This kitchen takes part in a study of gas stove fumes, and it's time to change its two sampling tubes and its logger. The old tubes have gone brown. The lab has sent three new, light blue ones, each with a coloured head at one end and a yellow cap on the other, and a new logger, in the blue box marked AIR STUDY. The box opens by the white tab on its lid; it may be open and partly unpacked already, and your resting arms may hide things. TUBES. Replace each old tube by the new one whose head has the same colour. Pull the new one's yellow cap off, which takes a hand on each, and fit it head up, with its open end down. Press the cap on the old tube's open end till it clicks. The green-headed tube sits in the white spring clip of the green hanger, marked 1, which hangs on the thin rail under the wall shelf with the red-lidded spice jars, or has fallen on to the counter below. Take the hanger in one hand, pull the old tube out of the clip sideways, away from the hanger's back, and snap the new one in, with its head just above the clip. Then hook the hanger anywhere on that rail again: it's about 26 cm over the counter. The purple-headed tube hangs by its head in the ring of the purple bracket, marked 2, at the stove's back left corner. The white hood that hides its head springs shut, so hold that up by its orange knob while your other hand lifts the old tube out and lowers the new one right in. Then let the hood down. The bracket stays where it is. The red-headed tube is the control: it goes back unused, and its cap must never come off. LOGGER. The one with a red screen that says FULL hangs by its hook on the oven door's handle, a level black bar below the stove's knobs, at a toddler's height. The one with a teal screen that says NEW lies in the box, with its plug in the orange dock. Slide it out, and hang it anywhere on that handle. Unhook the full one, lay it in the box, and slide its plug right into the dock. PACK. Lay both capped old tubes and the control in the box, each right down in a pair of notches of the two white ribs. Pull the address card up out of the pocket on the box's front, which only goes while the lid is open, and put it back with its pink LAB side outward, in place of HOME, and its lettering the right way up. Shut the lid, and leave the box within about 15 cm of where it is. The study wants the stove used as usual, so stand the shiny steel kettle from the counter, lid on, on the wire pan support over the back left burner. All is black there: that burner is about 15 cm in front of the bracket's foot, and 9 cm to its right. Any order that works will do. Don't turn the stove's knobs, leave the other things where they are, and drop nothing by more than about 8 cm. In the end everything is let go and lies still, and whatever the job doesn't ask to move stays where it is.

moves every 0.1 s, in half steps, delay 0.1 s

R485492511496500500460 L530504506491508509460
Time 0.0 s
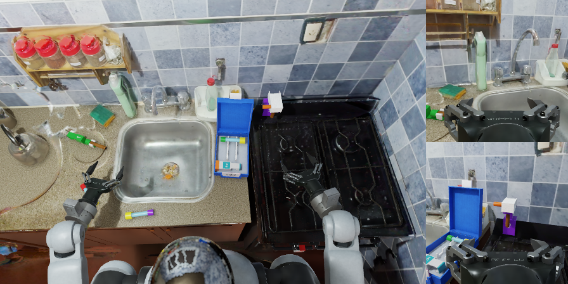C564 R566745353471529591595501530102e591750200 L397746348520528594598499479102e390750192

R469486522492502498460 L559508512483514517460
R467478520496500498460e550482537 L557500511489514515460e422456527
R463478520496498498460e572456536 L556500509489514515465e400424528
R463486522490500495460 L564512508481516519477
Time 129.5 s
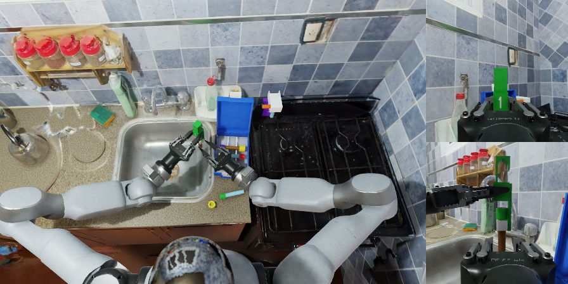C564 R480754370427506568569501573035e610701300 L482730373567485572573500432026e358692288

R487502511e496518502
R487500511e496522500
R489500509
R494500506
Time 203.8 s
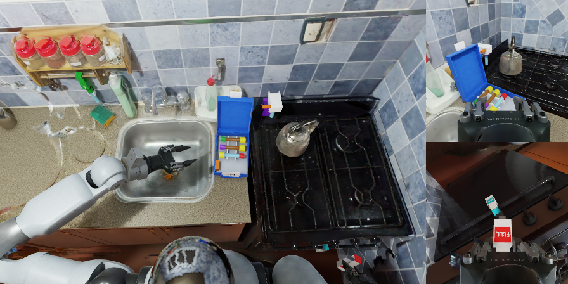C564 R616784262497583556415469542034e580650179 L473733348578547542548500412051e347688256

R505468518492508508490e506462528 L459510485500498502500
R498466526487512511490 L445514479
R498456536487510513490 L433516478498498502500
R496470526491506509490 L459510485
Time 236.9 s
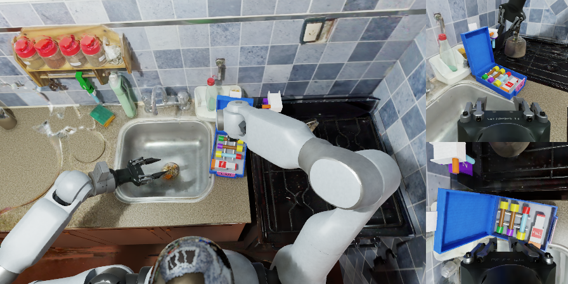C564 R510735377496592538504539408021e561618288 L449739340575550543550500413052e346697230

R515432585528490500500e528506496
R515448581520494499500e525514512
R508466571510496503500
R506476562506498502500
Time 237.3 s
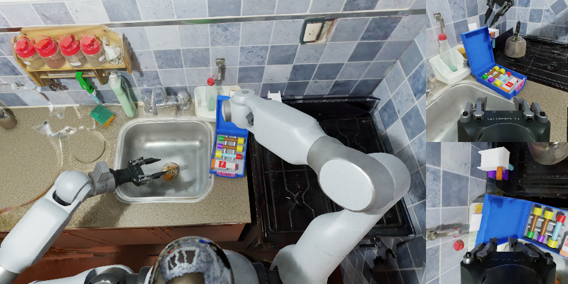C564 R512724393494586550510551414021e564619288 L449739340575550543550500413052e346697230

R507484543
R506490534
R504494532e513520525
R508492535e519522525
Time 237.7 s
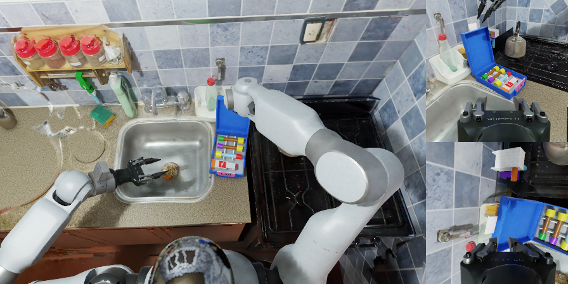C564 R513722400495585552511552415021e564621291 L449739340575550543550500413052e346697230

R502494528
R503494524
R503496520
R501498516
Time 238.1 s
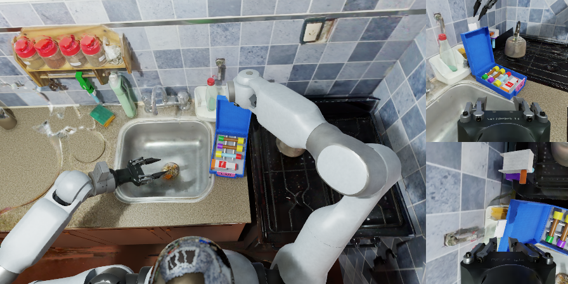C564 R514721405494585552509552415021e565624295 L449739340575550543550500413052e346697230

R503498516e513514515
R503498516e515516515
R501498514
R502496508
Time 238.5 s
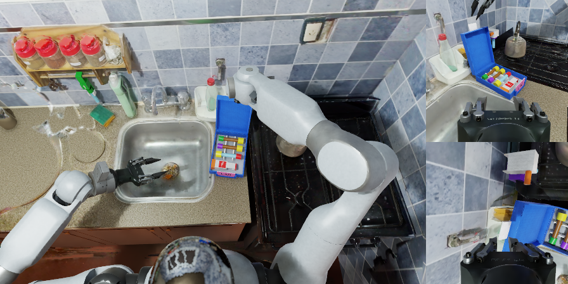C564 R514720408494585552510552415021e566626297 L449739340575550543550500413052e346697230

R502498504
hold
hold
R502506530500500500478
